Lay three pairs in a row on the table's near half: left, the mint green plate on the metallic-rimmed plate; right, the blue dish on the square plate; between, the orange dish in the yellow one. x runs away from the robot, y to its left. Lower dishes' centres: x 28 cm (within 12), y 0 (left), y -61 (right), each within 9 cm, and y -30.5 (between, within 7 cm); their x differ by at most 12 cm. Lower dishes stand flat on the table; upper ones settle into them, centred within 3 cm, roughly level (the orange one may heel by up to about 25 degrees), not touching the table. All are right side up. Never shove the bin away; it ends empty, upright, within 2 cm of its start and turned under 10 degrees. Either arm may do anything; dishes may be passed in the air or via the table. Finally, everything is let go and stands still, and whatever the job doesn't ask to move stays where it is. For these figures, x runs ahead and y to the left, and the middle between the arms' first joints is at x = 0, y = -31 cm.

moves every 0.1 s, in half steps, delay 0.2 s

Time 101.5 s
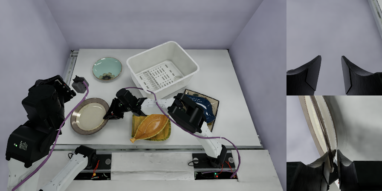C560 R450706334417556509555583495012 L417613328464527589525595482042

R492518503499500502514
R490500504500500500505
R486494503500500500514
R481488503501502503506
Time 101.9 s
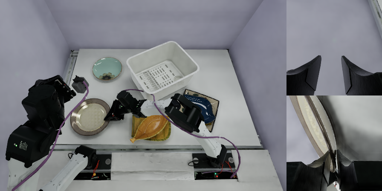C560 R450708334417556508556583494020 L417613328464527589525595482042

R495480502502498505517 L512504518500508500500
R510478496501494507511 L525508534500514500500
R534474493501494507507 L535528565496520498500
R559478490500494500500 L542540590494524498500
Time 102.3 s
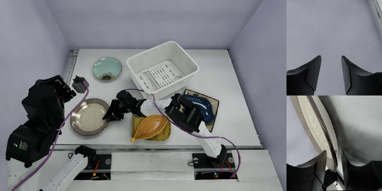C560 R449706334417555508555583494035 L418614329466527590525595481042

R586492476499498478500 L551566626489528500500
R601504467500504459500 L561586654485534500500
R605466442504498445500 L569608675481540503500
R608430424509494439500 L573618687479542504500
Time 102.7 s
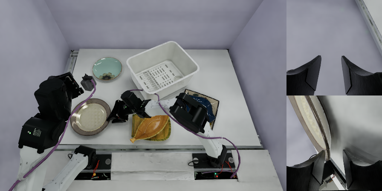C560 R459706330421561506561579493035 L423625342475536590522592469042

R614390401512484440500 L573616692481544505500
R623366385516478442500 L574608694485544505500
R636368390520472454500 L567610685487540505500
R650388398521470461500 L561608674490538504500
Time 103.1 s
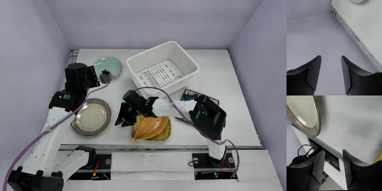C560 R475688315440580504580560503035 L435654373492558581510582443042

R662420415518466479500 L554592655494534504500
R662442425515464495500 L546574643499528502500
R668478441514462513500 L531564600502520501500
R663488454517460527500 L519564562503514499500
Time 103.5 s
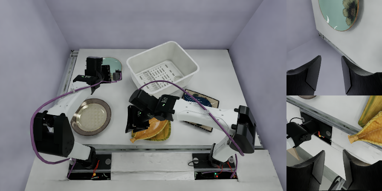C560 R494671303443582504581555519035 L442675391501569572499572431042

R651498477517466536500 L505542530504506500500
R631494493519470543500 L494524515504500500500
R597500506513484536500 L492504509
R576510515507494525500 L491490511506498501500
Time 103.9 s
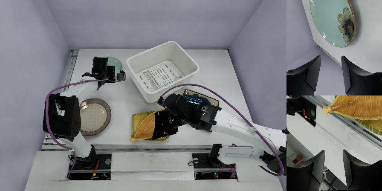C560 R522670298433574504571563532035 L444685397504570571496571430042

R534512512505496515500 L491490511
R507512509503496508500 L491490511
R493508501500492504500 L491490511
R488502502500492504500 L492490509
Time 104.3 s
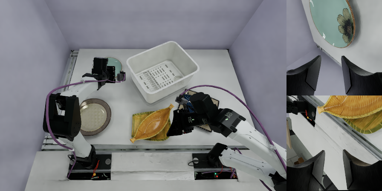C560 R532671302426567509566568533035 L444685397504570571496571430042

R489502500500494504500 L492492509
R489502500498494504500 L492494508
R489502500 L496496505
R491502501 L496496505
